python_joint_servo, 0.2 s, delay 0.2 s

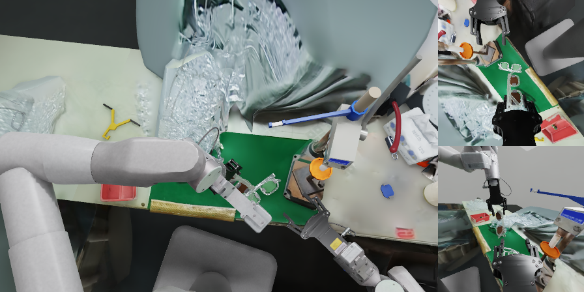R joints 21 81 -69 -115 43 -35 9, 331 -133 194, 49 87 -10, 86 -47 18, 62. L joints -87 41 82 -119 -5 50 -77, 345 48 213, 15 -24 -96, -87 43 -25, 44. Camera 195 28 1003, 27 8 -96, 30 -96 0
right.servo_j([0.361, 1.418, -1.204, -2.014, 0.751, -0.612, 0.161])
right.gripper.move(0.062)
left.servo_j([-1.517, 0.722, 1.428, -2.082, -0.095, 0.881, -1.345])
left.gripper.move(0.044)

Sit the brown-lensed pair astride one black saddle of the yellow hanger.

right.servo_j([0.181, 1.055, -1.093, -1.866, 0.417, -0.561, 0.048])
left.servo_j([-1.594, 0.724, 1.506, -2.078, -0.185, 0.879, -1.270])
left.gripper.move(0.000)
